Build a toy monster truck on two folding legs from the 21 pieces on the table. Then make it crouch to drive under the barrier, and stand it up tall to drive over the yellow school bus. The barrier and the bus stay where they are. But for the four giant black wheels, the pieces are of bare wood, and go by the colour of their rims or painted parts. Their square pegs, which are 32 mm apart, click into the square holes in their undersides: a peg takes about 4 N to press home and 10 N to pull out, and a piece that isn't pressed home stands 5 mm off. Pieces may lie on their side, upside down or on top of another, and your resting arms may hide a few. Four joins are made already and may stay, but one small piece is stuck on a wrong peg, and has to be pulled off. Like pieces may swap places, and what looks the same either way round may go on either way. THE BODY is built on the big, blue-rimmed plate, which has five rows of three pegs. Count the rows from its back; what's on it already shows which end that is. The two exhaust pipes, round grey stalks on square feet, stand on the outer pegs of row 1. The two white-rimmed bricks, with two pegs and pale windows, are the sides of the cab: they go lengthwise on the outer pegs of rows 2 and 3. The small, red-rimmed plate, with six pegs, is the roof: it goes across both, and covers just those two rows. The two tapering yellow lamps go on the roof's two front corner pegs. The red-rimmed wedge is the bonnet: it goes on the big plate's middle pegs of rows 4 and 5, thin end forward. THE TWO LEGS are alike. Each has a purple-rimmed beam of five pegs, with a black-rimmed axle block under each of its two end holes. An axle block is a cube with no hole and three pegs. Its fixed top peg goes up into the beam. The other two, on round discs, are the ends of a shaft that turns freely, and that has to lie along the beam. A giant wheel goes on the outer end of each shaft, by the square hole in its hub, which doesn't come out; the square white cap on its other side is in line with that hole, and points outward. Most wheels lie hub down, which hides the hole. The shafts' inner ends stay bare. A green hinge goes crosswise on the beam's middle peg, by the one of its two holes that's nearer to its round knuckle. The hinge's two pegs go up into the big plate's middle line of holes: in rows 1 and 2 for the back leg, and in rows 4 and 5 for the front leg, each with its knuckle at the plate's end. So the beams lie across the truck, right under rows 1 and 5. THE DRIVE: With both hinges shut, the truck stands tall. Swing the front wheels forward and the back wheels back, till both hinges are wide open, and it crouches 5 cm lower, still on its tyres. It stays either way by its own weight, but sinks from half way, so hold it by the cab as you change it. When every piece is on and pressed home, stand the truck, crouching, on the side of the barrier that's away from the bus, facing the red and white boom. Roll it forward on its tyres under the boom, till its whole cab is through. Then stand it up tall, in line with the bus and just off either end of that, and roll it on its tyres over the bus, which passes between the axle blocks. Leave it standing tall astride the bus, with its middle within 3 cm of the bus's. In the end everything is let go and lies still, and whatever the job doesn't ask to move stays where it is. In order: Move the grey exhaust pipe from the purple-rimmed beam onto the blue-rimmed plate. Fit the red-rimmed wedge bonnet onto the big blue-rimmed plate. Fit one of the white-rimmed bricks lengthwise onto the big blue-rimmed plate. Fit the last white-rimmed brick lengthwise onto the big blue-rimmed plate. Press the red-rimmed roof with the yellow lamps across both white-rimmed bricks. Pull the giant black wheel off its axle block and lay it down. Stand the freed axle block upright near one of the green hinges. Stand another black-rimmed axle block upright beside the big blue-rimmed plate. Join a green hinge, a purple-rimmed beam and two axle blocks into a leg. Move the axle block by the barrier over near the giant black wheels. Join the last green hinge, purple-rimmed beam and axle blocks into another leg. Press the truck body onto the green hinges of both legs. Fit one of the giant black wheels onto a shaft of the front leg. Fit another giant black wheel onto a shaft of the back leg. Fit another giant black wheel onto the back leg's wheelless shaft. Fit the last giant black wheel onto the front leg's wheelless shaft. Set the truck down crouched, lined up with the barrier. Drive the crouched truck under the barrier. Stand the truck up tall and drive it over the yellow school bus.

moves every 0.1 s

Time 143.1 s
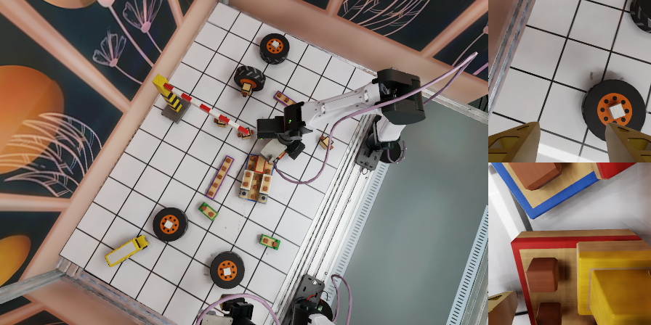C579 R535728310500600498425501566083 L488689190444581514521498598043

hold
hold
hold
R499499500500500500468
R499499500500500500468
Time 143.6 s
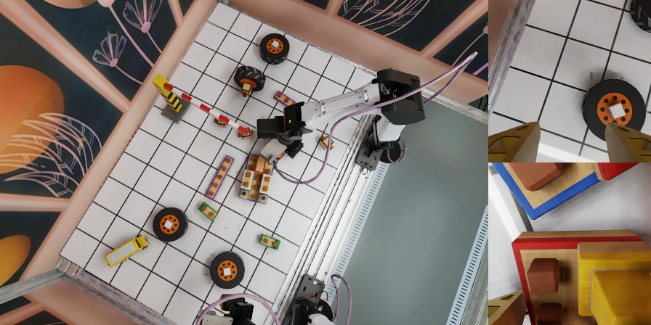C579 R535728310500600497425502566066 L488689190444582514521498598043

R499499500500500500483
R499498500500500500488
R499498500500500500488
R500498500500500500488
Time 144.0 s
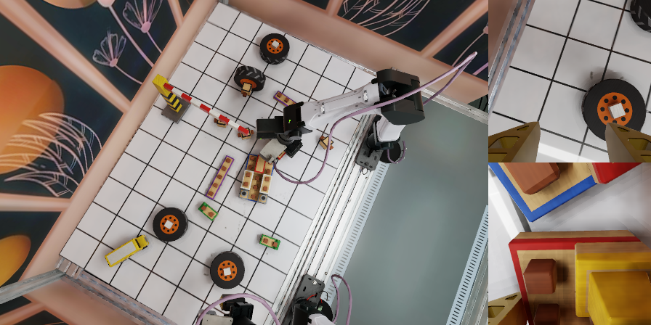C579 R535728310500600497425501566063 L488689190444582514521498598043

hold
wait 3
R509485498501503496490
R518470497501507493490
R523453485502515493490
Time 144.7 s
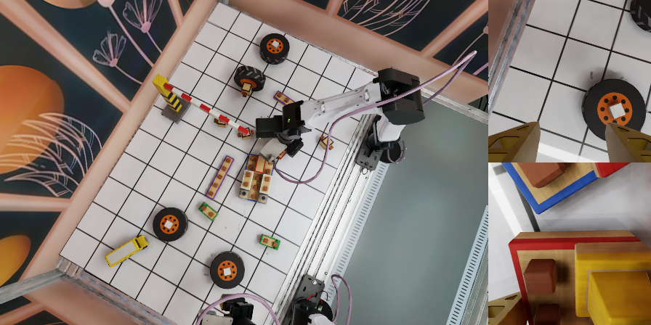C579 R536725310504600498426504567063 L488689190444582514521498598043

R527441473503522495490
R533432461503526498490
R539431458504529499490
R548434462504533498490
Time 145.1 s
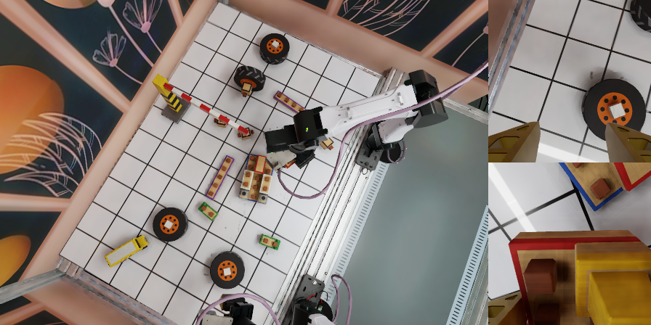C579 R542706297503600498439503580063 L488689190444582514521498598043

R553438466505535497490
R547440468505539499490
R538440468504542500490
R502454468503543502490
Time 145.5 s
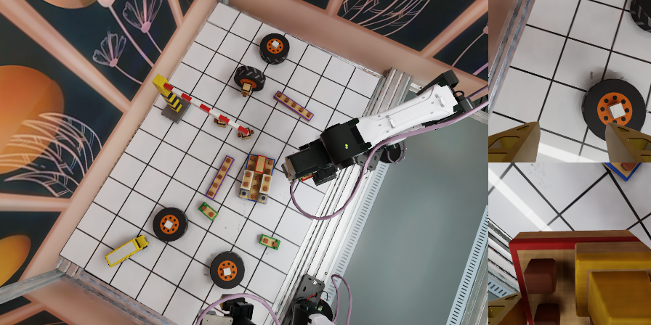C579 R552688283501600499465502594063 L488689190444582514521498598043

R471469468502543504490
R443497474501537503490
R429522479500530502490
R430535488501525502490
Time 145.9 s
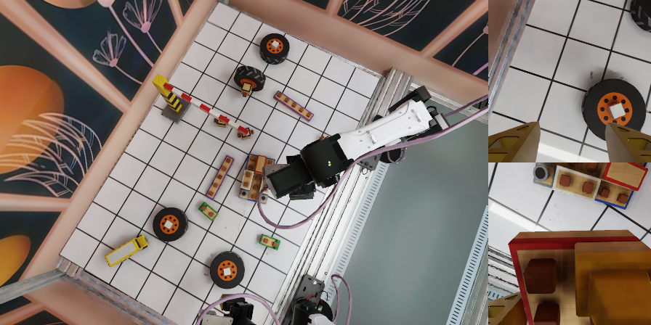C579 R535686272499600498495502600063 L488689190444582514521498598043

R428537494500524504490
R433537498500521506490
R438538499499519507490
R452538500500515506490
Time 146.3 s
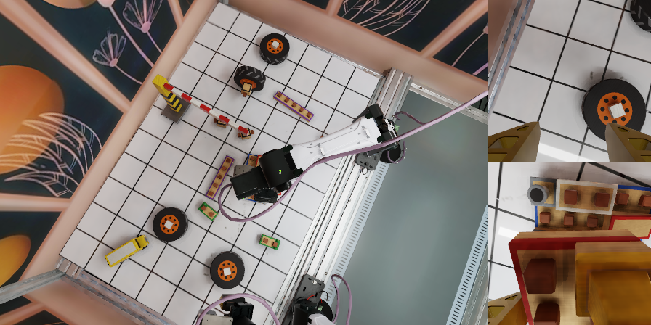C579 R516699271498600498513502599063 L488689190444582514521498598043

R460537500500512506490
R477532502501508504490
R489528503502505502490
R495520504502504501490
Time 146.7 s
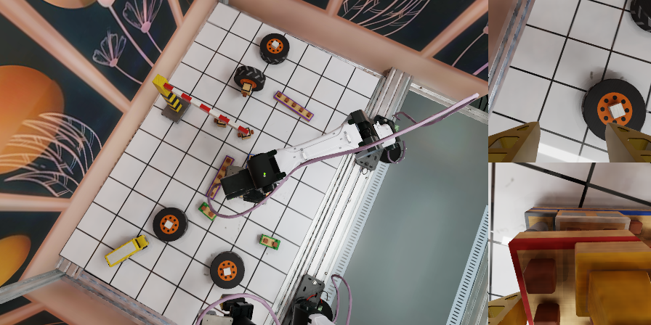C579 R511708271497600498518503598063 L488689190444582514521498598043

R497515504502503500490
R496510504502503501490
R496509504502503501490
R496509504502503501490
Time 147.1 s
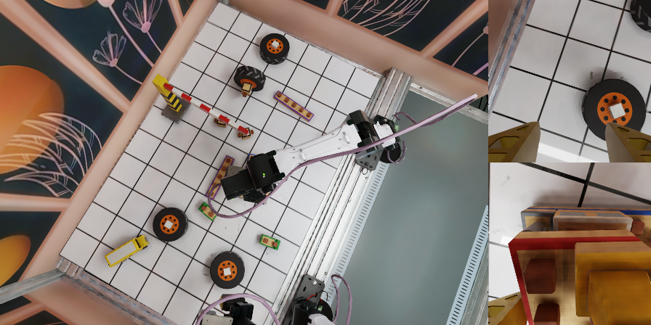C579 R511709271497600498518502598063 L488689190444582514521498598043

R496509504502503501490
R497509504502503501490
R499507503502503500490
R499505502
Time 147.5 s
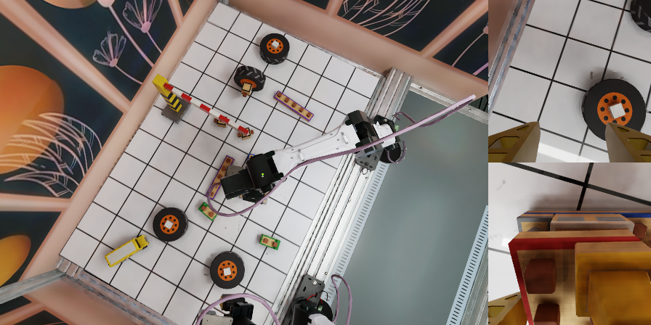C579 R511711272497600498521503598063 L488689190444582514521498598043

R499502502
hold
hold
hold
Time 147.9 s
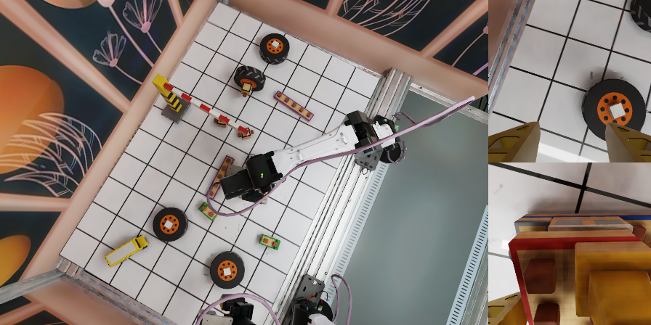C579 R510712272497600499522502598063 L488689190444582514521498598043

hold
hold
hold
hold
R502500502
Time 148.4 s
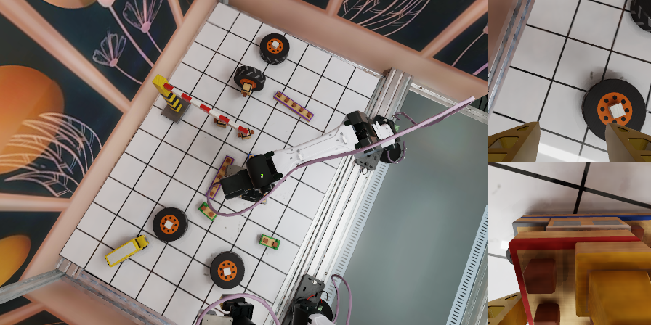C579 R510712272497600500522501598063 L488689190444582514521498598043

R504502505
R505502506
R504501507
R504501507
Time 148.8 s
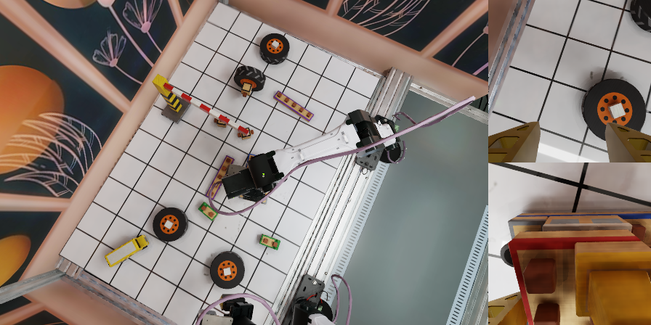C579 R511713272496600499522502598063 L488689190444582514521498598043

R504500507
R504500507
R504500507
R504500507
R504500507
R504500507
R504500507
R502498503501500499490
R501495499500500500490
R502496504
R504497509
R504498509
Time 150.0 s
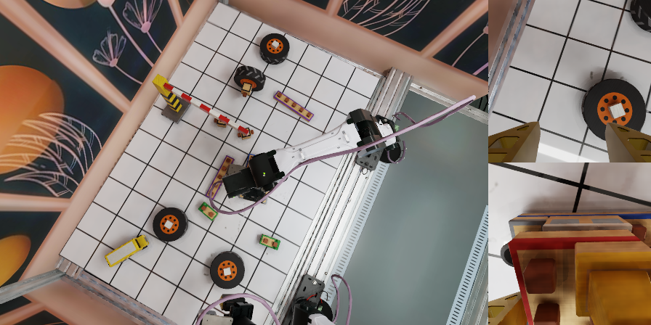C579 R511713273495600498522503598063 L488689190444582514521498598043

R504499508
R504499508
R504499508
R504499508
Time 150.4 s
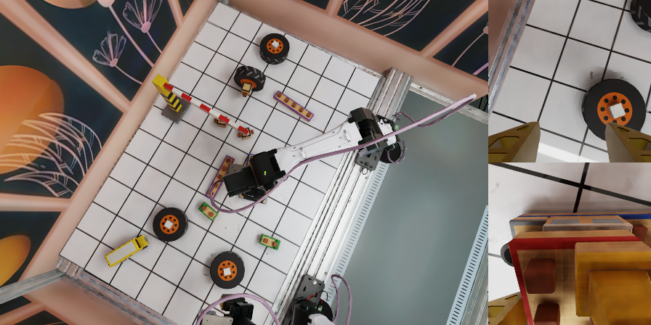C579 R511713273495600497522504597063 L488689190444582514521498598043

R504499508
R504498508
R504498508
R504499508
R504498508
R502497504
R501495499501500500490
R502495504502500499490
R503495510503500499490
R503496510503500499490
R503497509503500499490
R503497509503500499490
R503497509503500499490
R503497509503500498490
R503497509503500498490
R503497509503500499490
R503497508
R502497500
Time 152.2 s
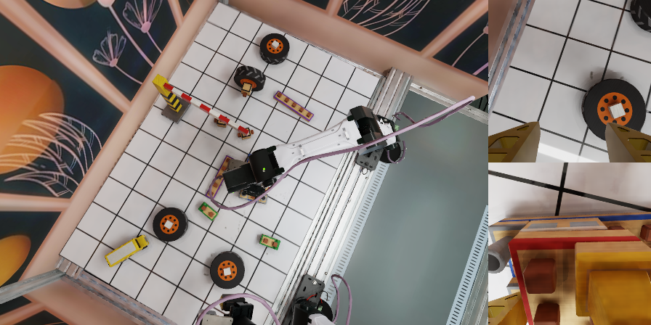C579 R511713277496600501524500597063 L488689190444582514521498598043

R502497495
R501497494
R501497494
R500497495
R500497495
R500497495
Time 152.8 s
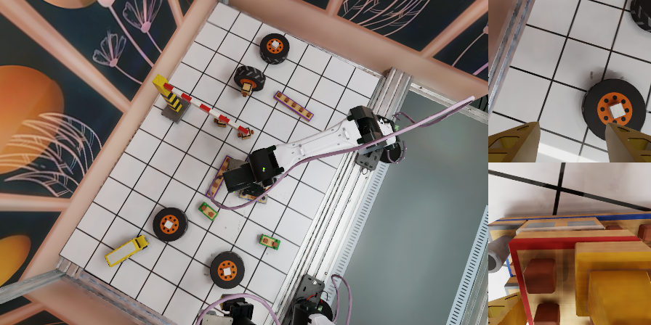C579 R512713277496600502524499597063 L488689190444582514521498598043

R500497495
R500497496
R500497496
R500497497
R499497498
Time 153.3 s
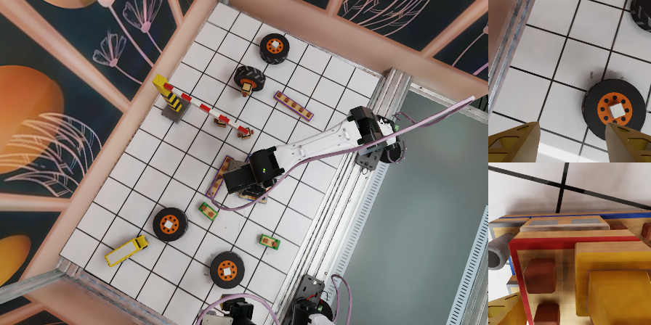C579 R512713276496600501523500597063 L488689190444582514521498598043

R499497499
R499497500
R499497500
R499497500
R499498500
R499498500
hold
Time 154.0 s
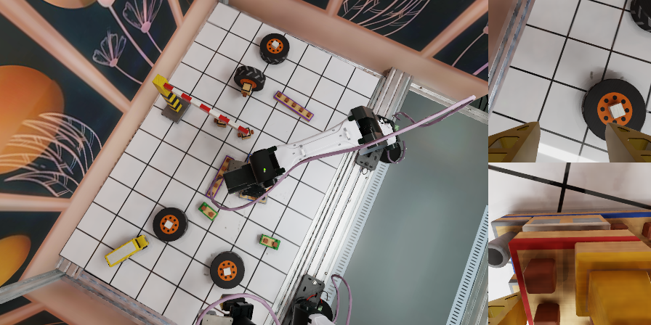C579 R512712276496600500523501597063 L488689190444582514521498598043

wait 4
R500501497
R501501495499499499490
R501501493
R501502492498499499490
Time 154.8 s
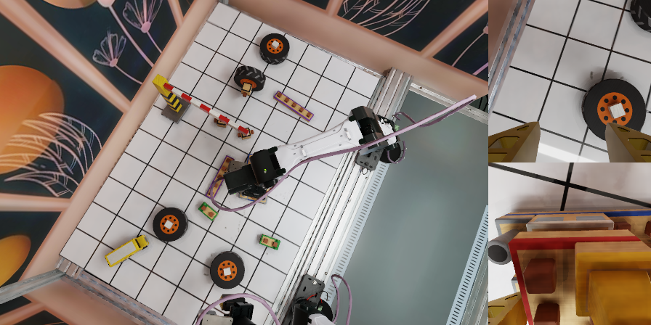C579 R512712275496600500522501597063 L488689190444582514521498598043

R501502494
R500502496
R499501498
R499502498
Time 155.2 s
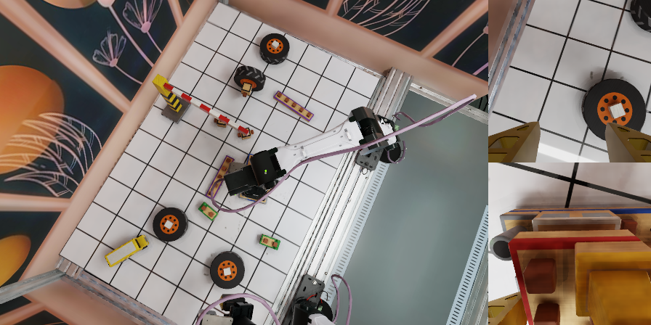C579 R512712274496600498522502598063 L488689190444582514521498598043

R499501498
R499502499
R499502499
R499501499
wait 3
R499502499
R500503500
R501503500
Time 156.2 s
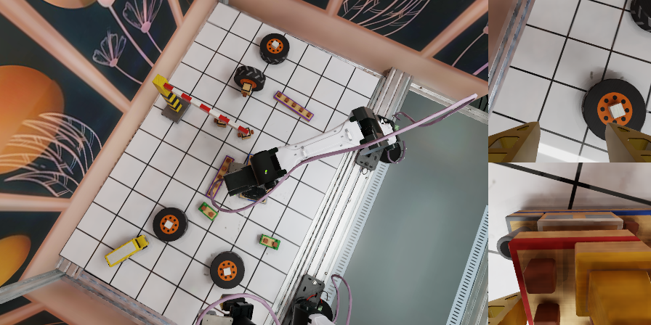C579 R512711274496600498522503598063 L488689190444582514521498598043

R501504500
R501504500
R501504500
R501503500
R501503501
R501503501
R501503501
R501503501
R501502501
hold
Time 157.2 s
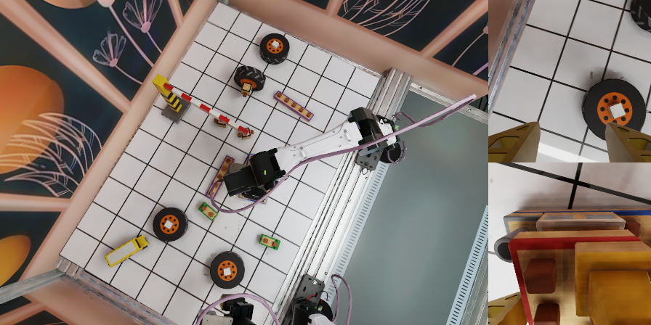C579 R512712274496600498522503598063 L488689190444582514521498598043

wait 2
R500500503501500500490
R500500505501501501490
R499499506
R499499507502501501490
R499499507
R499499507
R499499506
R499499506
R500499506
R499499506
R500499505
R500499504
R500500504
R500499504
R499499503
R498497502
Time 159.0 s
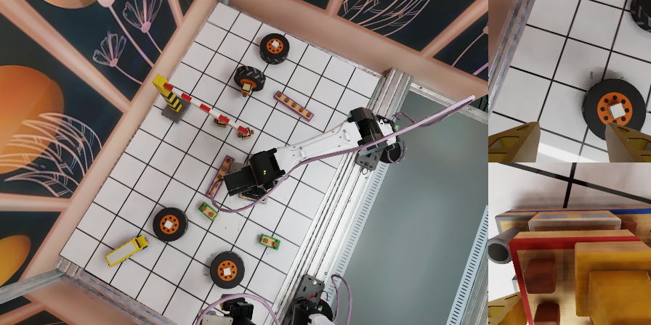C579 R512713274497600500522501598063 L488689190444582514521498598043

R498497501
R498497500
R498497499
R498496499
R498496499
R498496499
R498496499
R498497499
R499497499
R499497499
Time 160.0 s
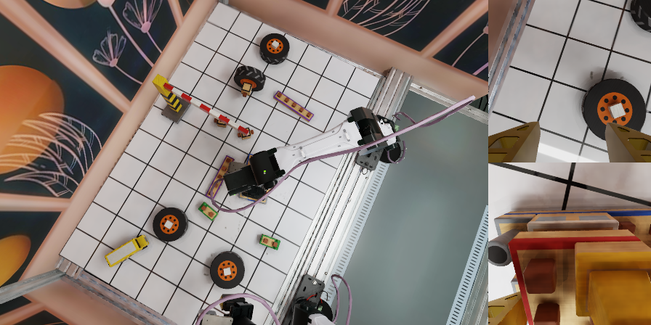C579 R512713275496600500522501598063 L488689190444582514521498598043

R499497500
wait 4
R501506500501500498490
R502512500501500497490
R502512500501500497490
R502512500501500497490
R502511500501500497490
R502511500501500497490
R502511500501500497490
R502511500501500497490
R502511500501500497490
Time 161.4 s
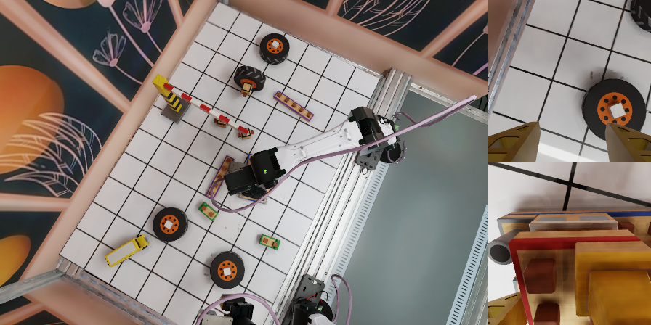C579 R512713275496600500522501598063 L488689190444582514521498598043

R501510500
R501507500
R501503500
hold
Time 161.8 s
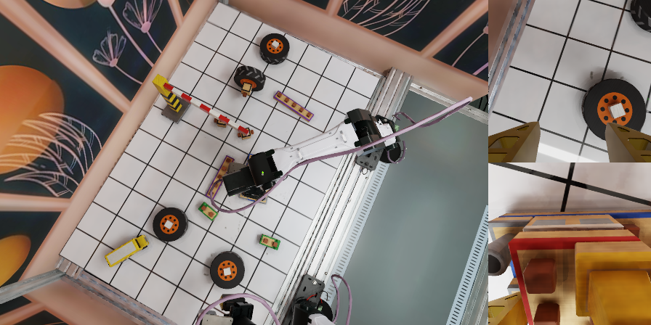C579 R512715275498600500522500598063 L488689190444582514521498598043

hold
R505510500501500497490
R508521500501499494490
R516537503502499490490
R522551506504500485490
R529562507505500481490
R535570509506500477490
R535567509506500478490
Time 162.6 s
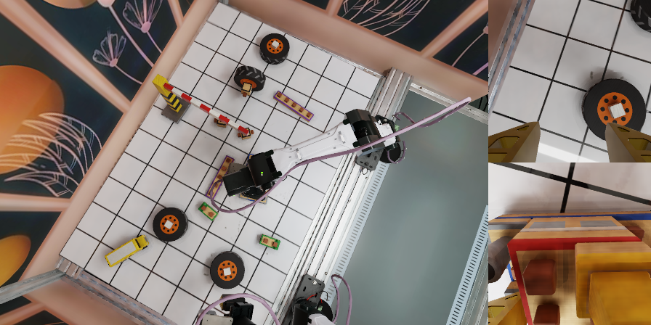C579 R512717275498600500522500598063 L488689190444582514521498598043

R534565509506500479490
R517530503503499490490
R501499498499499500490
R501502499
R503506500
R503506499
R504506499
R504506499
R503506499
R503506499
R503506500
R502503499500500499521
R501500498500500500521
R501500498500500500516
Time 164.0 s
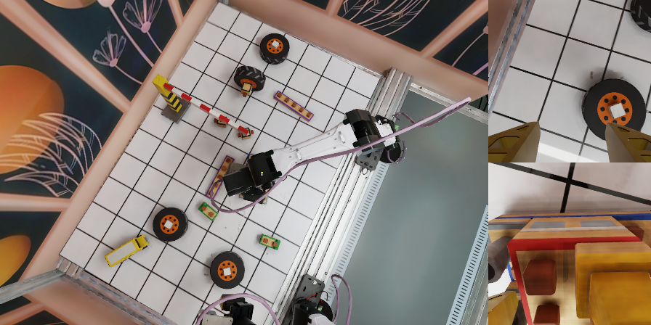C579 R512717275498600500522500598083 L488689190444582514521498598043

hold
R510485503502500495500
R518470507503501491500
R515447507503503495500
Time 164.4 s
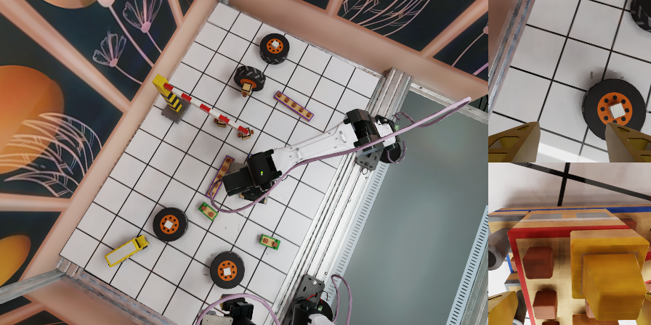C579 R513713275500600501522499598083 L488689190444582514521498598043

R509431507503506499500
R507422509501512507500
R506419513499518513500
R512422522497524516469
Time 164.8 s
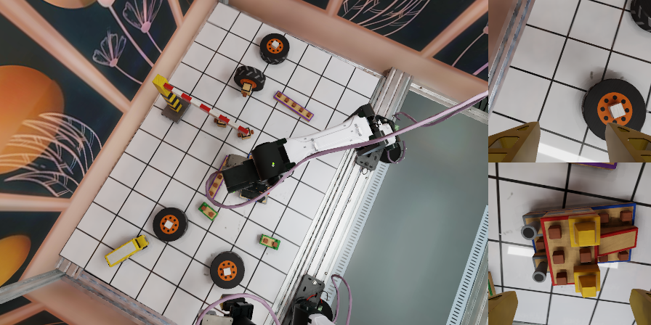C579 R512694276493600501531502595076 L488689190444582514521498598043

R512411528495528522469
R513413548496534523483
R516426565497538519500
R520454579500540511500
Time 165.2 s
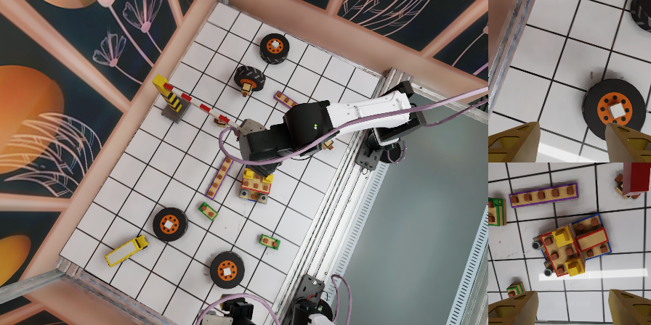C579 R514671290473596502557515581052 L488689190444582514521498598043

R522477584501541504500
R524492582502540500500
R524494579502539500500
R524496577503541501500
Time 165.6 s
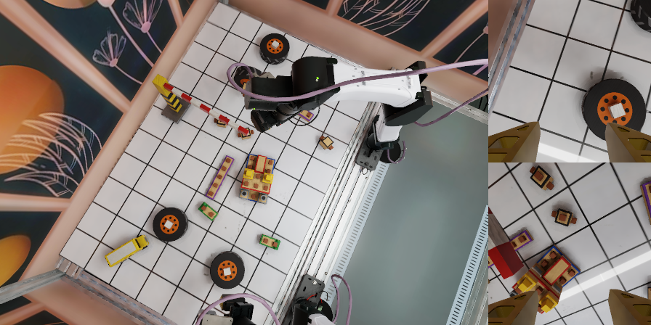C579 R518672317479597514586511550052 L488689190444582514521498598043

R522497577503543503500
R513504575504545505500
R502511572504546507500
R480523558505541508500
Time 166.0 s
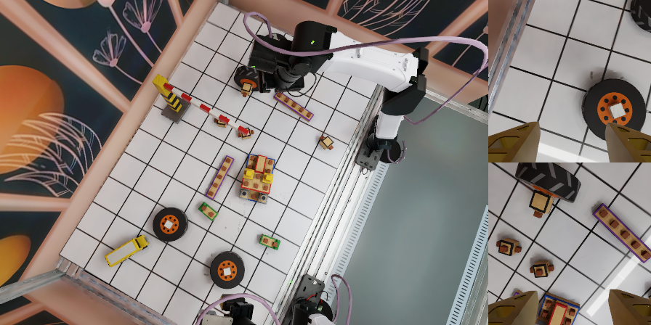C579 R522676341489596524599510508052 L488689190444582514521498598043

R460538545504535507500
R452550530503528504500
R452549520503523502500
R463542516502519500500
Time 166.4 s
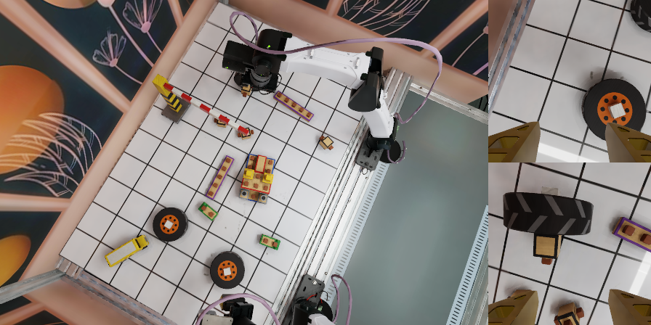C579 R509695350498596527598507482052 L488689190444582514521498598043

R472538514501515497500
R484533511500510494500
R493528508499506492500
R501518507500503494500
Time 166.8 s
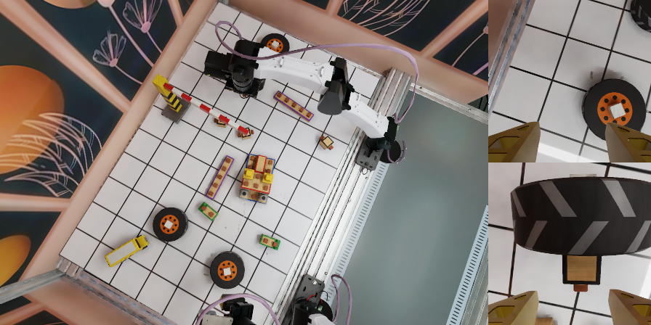C579 R500708353502596526596505474052 L488689190444582514521498598043

R505510507501503497500
R508501506501502498500
R505497506
R501490505502502502500
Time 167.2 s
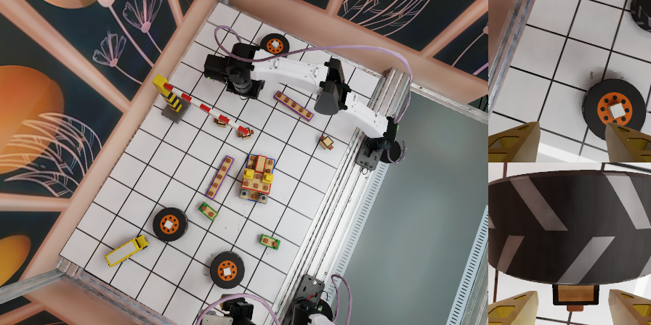C579 R501713354508597525596499473052 L488689190444582514521498598043

R500490505502502502500
R500490504502501502500
R500490504502502502500
R500490504502501502500
R500490504502501502500
R500490502502501502500
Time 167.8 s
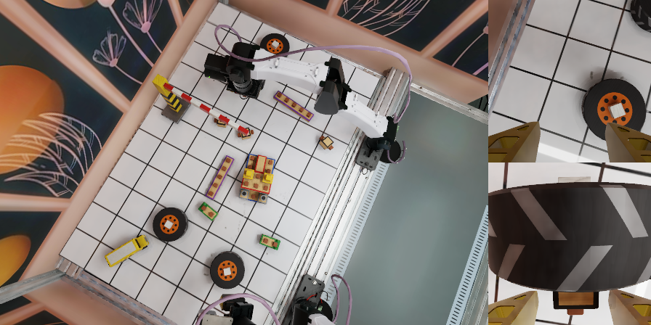C579 R501713354508596526596499472052 L488689190444582514521498598043

R499491501
R499491500
R499492500
R499492499
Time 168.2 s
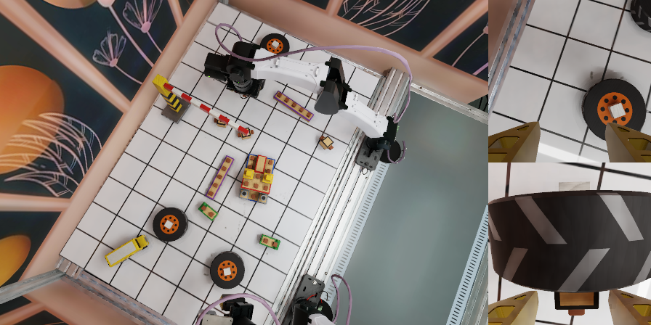C579 R501712355507596527596500472052 L488689190444582514521498598043

R499494499
R500497499
hold
hold
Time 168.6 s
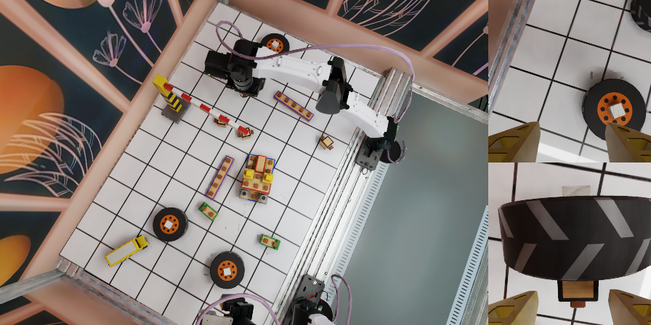C579 R501710355506596527596502471052 L488689190444582514521498598043

R501503499
R501503499
R501503499
R501503499
R501503500
R501503500
R501503500
R501503499
R499509502501500500500
R497514504502500502500
R497516505502500502500
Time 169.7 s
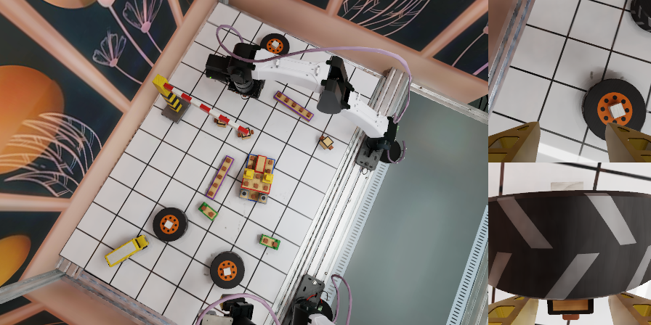C579 R503715355509596527596499471052 L488689190444582514521498598043

R495511506503500504500
R493506506502499505500
R495505506502499504500
R496503506501500503500
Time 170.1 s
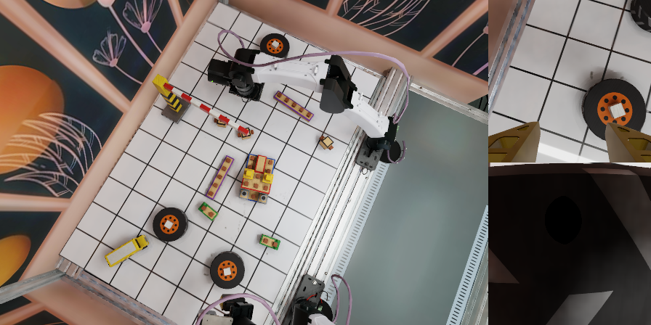C579 R503719355509596527596499472052 L488689190444582514521498598043

R498503506
R498500506
R499499505
R497496504
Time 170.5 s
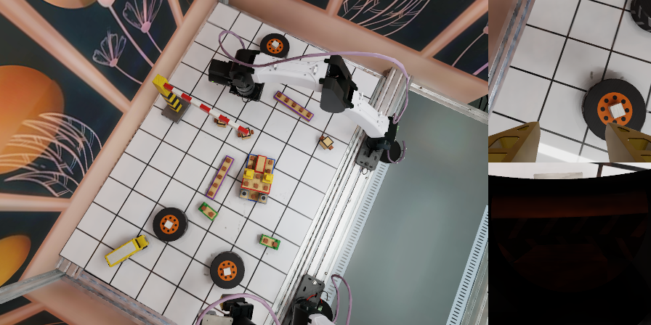C579 R503720355509596527596500471052 L488689190444582514521498598043

R497496504
R497496503
R498496503
R498496503
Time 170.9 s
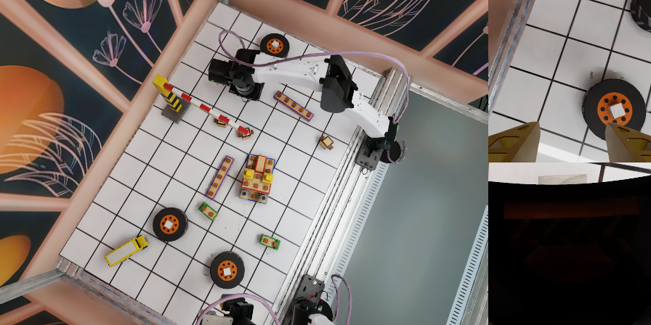C579 R503720356508596528596501471052 L488689190444582514521498598043

R499497502
R499498501
hold
hold
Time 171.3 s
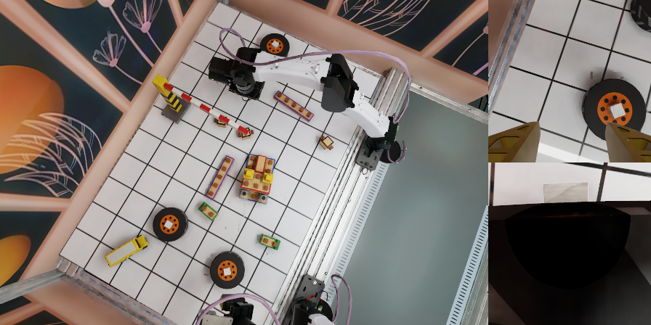C579 R503719356507596528596502471052 L488689190444582514521498598043

R500501500500499499467
R500501500500499499467
R500500500500499499482
R500501500500499499488
